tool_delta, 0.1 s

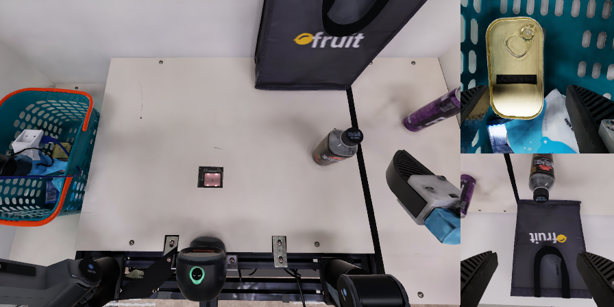R 263 248 59, 3 65 76, -100 3 2, 96. L -568 672 158, -12 96 27, 99 13 -1, 77. Camera 731, -1 96 28, 100 1 0

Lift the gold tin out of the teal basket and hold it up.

L504494509501501500499
